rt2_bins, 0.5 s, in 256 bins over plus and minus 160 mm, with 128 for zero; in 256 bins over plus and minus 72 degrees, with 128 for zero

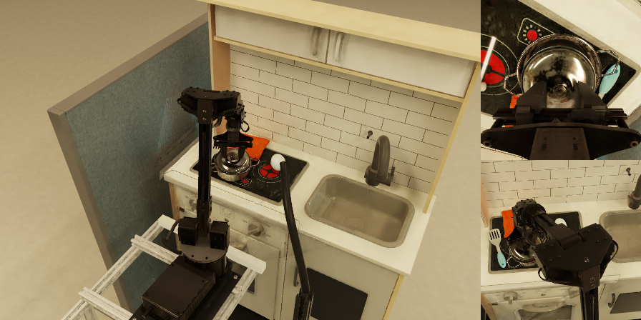R 314 131 63, 11 11 -99, -51 86 3, 30. Camera -468 -369 809, 66 40 -64, 52 -85 0

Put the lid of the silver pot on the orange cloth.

0 127 128 127 128 128 128 100
